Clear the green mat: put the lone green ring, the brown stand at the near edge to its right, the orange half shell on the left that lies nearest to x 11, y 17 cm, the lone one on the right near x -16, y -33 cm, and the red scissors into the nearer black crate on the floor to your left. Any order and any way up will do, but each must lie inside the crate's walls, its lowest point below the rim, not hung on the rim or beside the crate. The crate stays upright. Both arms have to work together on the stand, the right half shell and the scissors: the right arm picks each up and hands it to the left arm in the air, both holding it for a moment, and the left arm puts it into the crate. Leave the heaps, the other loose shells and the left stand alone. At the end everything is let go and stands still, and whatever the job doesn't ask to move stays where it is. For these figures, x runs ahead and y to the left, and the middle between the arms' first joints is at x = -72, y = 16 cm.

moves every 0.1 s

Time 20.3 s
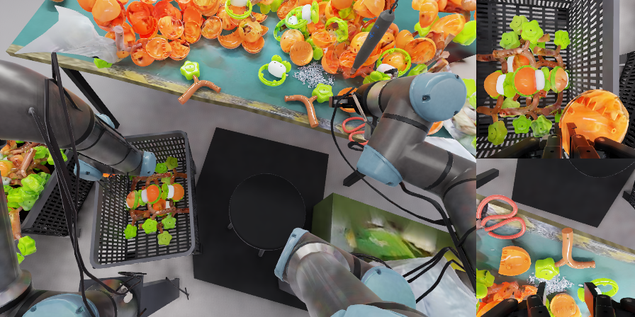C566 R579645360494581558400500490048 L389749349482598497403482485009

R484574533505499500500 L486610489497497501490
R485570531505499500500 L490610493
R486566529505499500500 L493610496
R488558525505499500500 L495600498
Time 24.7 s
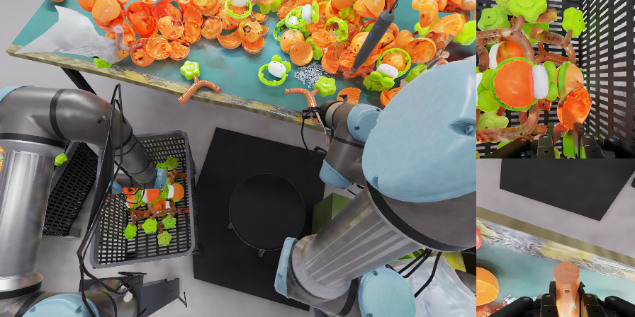C566 R571673373494577564400500490024 L387790349483598495403482485025

R454456478496482498490 L510388492499505496500
R439468473495475497490 L512386491499506496500
R427481469493469496490 L516386490499508495500
R420490466493466495490 L521387489499509494500
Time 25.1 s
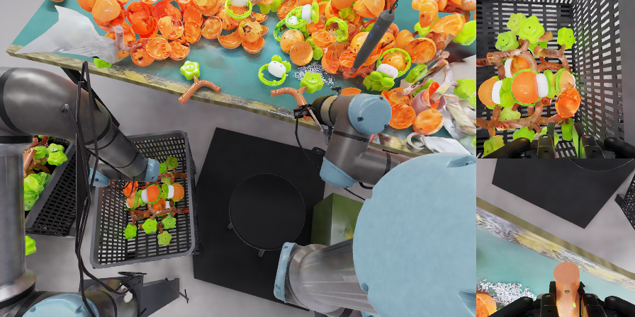C566 R557663367484580558404502472024 L390760348486599495402486490025

R417497465492465495490 L528389488499511493522
R415502465492465495490 L534390487499513491522
R416507465493467496490 L542393485499515490522
R416512465493468496490 L549396484499517488522
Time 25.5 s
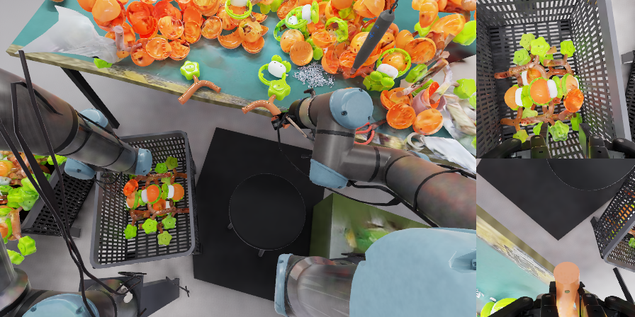C566 R538664358473584546416503446024 L398733345492600496400492501043

R417518465494470496490 L556400483498519487508
R418524466494472496490 L562403483498521486500
R420530466494475497490 L568407483498522485500
R423535467495477497490 L572410482498523485500
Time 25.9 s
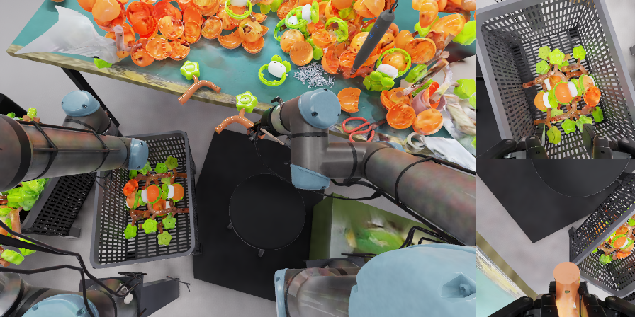C566 R518669350466587535431502427024 L412710342503600495402504517047

R424539468495480497490 L579416484498523485500
R426542469496481497490 L585422485498522485500
R429542471496483498490 L592434489498521486500
R432541472496484498490 L598443492498520487500
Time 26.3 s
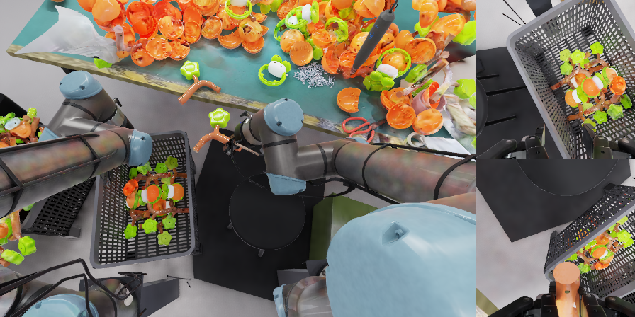C566 R500679342463589525444500417024 L432692339514599491408516535047

R441536475497486498490 L594458496498517489500
R448532478497487498490 L589469498498514490500
R459525483498490499490 L573480500499511493500
R468519487498492499490 L559487501499508495500
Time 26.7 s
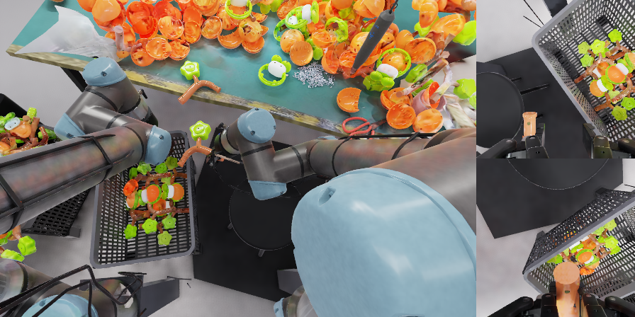C566 R488687337462591519453499412024 L453683339520597488414524546047

R479512491499495500490 L540493500500505497500
R487507495500497500490 L525496500500503498500
R493503497 L514498500
R497501499 L507499500
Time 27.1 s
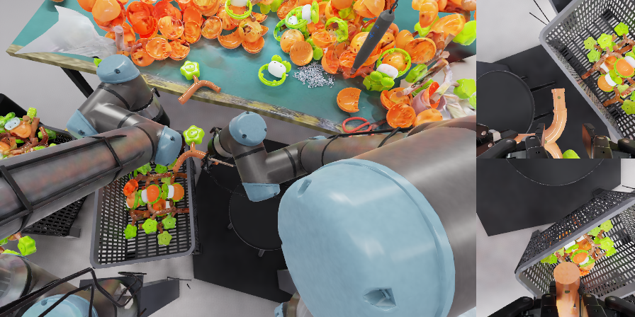C566 R484690335462591517456498410024 L460682339522597487416525549047

L504499500
L502500500
hold
hold
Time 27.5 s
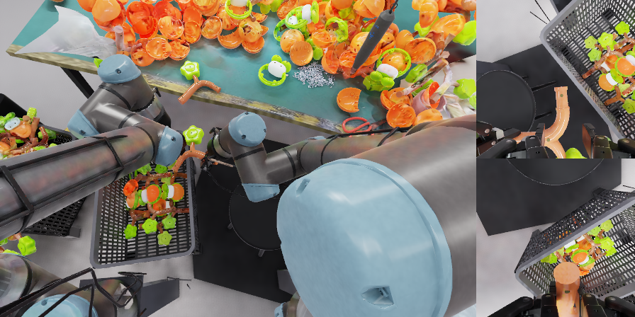C566 R483690335461591517456499410024 L461682339522597487417526549047

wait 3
L499509496498500501500
L499519492496501502500
L500526489495501503500
L500530487494501503500
L501531488495501502500
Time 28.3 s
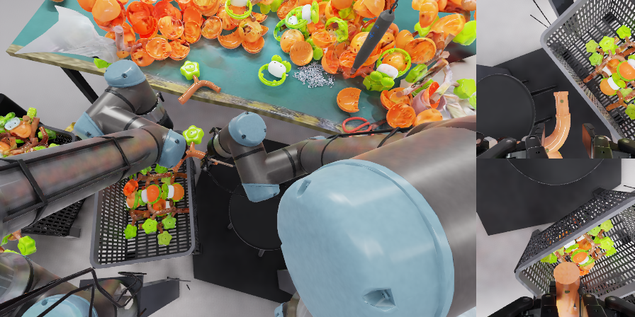C566 R483689335461591517456499410024 L461686337521597484416526548047

L502531490496500502500
L502528491
L503525493
L503519495499500500460
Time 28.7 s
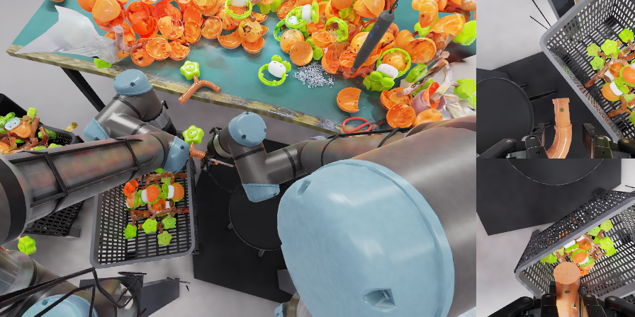C566 R483689335461591517456499410024 L462693335520596481416526548047

L502513496500500500460
L501508497500500500460
L500504498
L500502499500500500467
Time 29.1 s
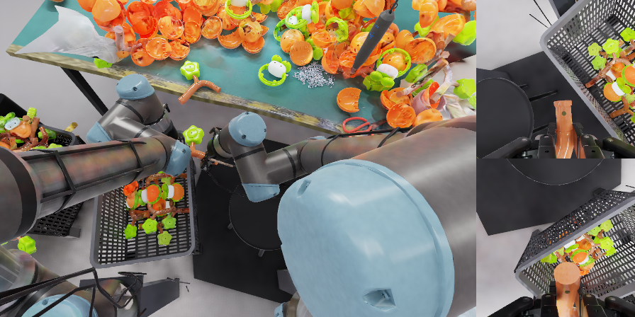C566 R483689335461591517456499410024 L462696334520596481416527548023

L499502499500500501476
L499502499500500501476
L499501499500500501476
hold
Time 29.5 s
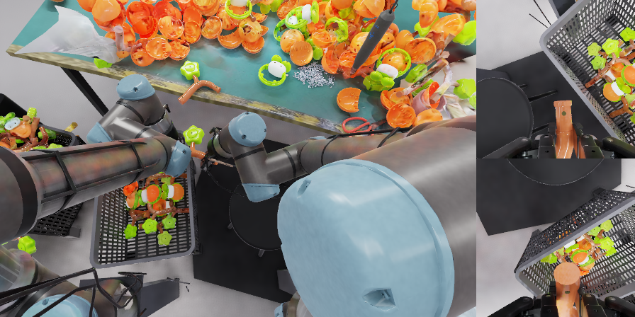C566 R484689335461591517456499410024 L462696334519596481416526548023

hold
hold
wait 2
R500499500500500500520
R500499500500500500520
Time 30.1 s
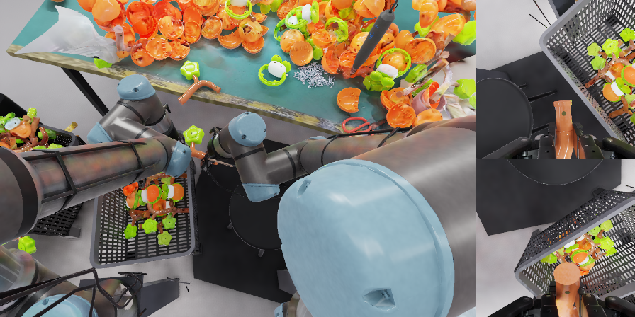C566 R483689335461591517456499410024 L462696334519596482416526548023

R500499500500500500520
R500499500500500500520
R505488498500500500514
R510477496
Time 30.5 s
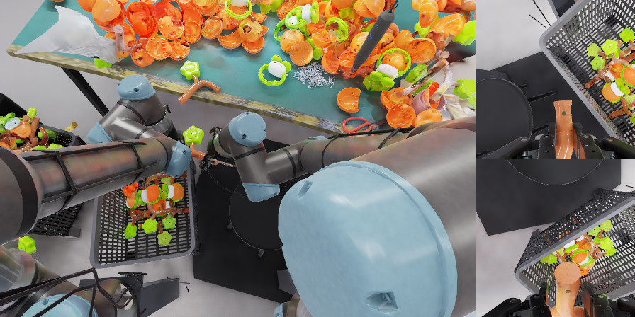C566 R484689335461591517456499410044 L462697334519596481416526548023

R522464496499506501488
R533454496499512502488
R545459503498525503488 L492505503501502500490
R554466510498536505490 L485510506503504501490
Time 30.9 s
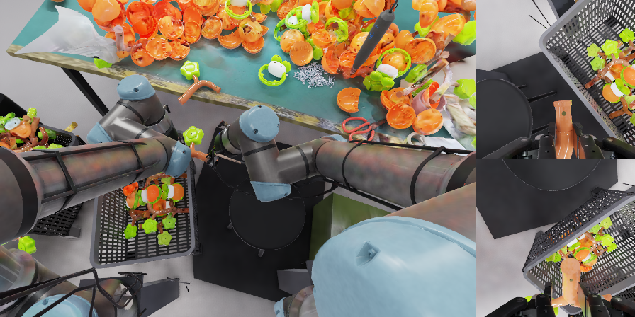C566 R491679335462590520448497415033 L462697334519596481416526548023

R561475516497545506500 L473518511505506503490
R565482520497550507500 L462526514507509504490
R567485523497553508500 L450534519509511506490
R568487524497555508500 L441540522510513507490
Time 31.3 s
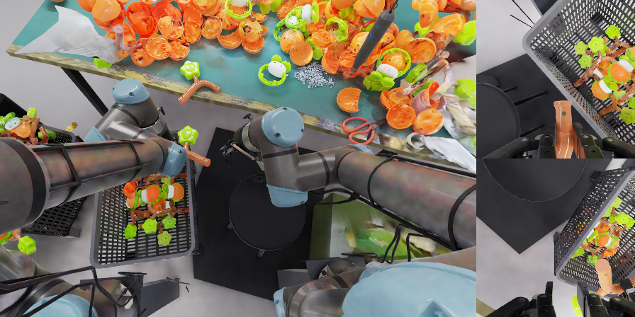C566 R506674340468589532419492442032 L454702337515598485419521555023

R569487524497556508500 L434544525511515508490
R569488524497556508500 L429547526512516508490
R570488524497556508500 L427550527512517508490
R570488524497556508500 L426551527512517509490
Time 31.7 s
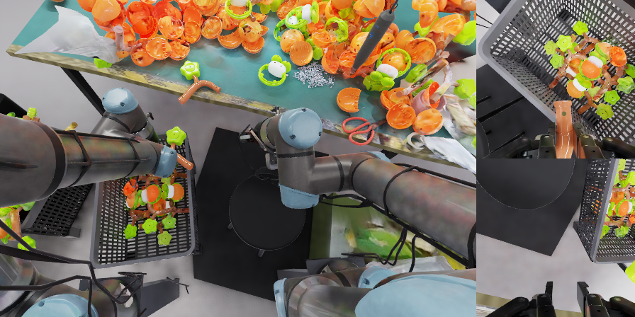C566 R522671346480588542402485485032 L437713343507600493426510566023

R570488524497556508500 L428555526512516508490
R570488524497556508500 L431558525512515508490
R570488524497556508500 L436564523511514508490
R570487524497556508500 L440568522510513507490
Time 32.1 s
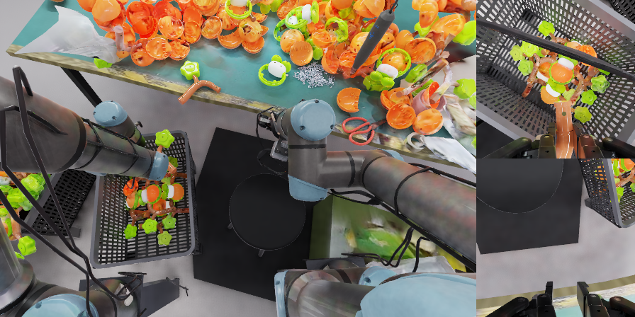C566 R538668352495589545407479531032 L421727349500600503435498576023

R569487524497557508500 L447573520509512507490
R569487524497557508500 L452577518508511506490
R569488524497557508500 L459582516507509505490
R570489523497556508500 L465585513506508504490
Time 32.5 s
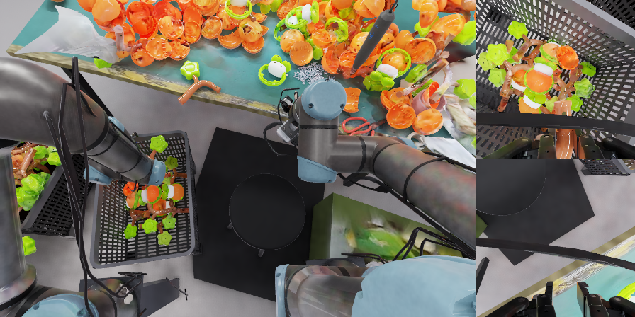C566 R553665358508590543429475566032 L410742353496600509442490581023

R571493523498556508500 L473588511505506503490
R572497523499556507500 L479591508504505502490
R573503524500557507500 L486592506503503502490
R575508525501557506500 L491593504
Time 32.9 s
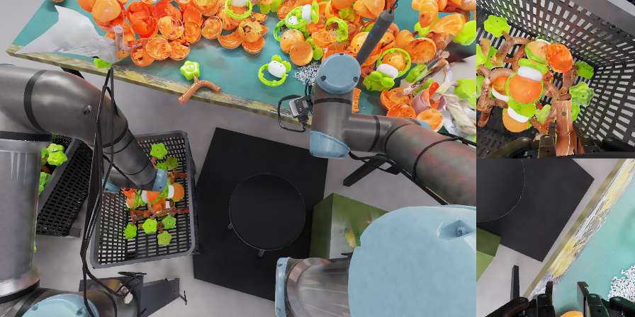C566 R572664365522592533474473593032 L403766356494599513446486583023

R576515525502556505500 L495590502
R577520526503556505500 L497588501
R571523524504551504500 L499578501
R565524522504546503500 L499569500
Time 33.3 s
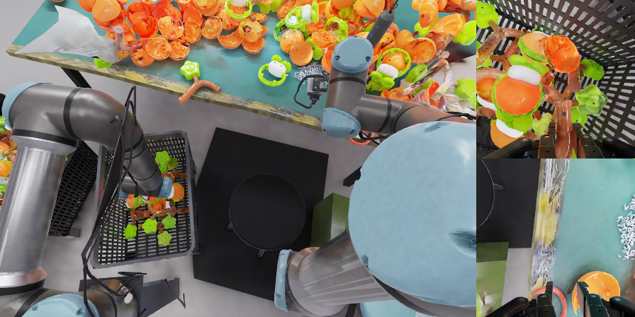C566 R588667370530592524514471595032 L403785356493599514447485583022

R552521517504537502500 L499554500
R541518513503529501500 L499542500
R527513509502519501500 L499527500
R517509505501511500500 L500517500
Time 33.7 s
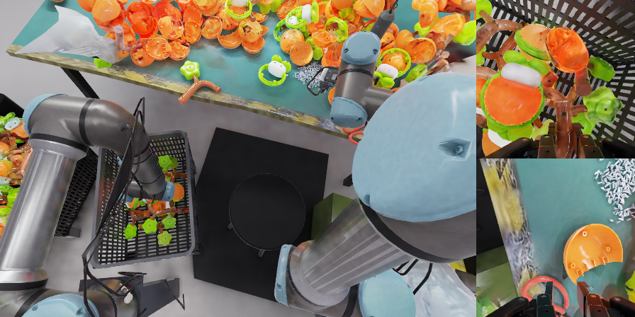C566 R600671375535592517542468585032 L403797356493599514447485583022

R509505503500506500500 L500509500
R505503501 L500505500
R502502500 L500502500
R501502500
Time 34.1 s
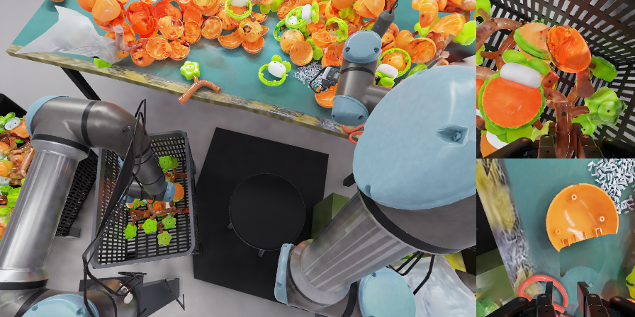C566 R602672375536592516546468583032 L402799356493599514447485583022

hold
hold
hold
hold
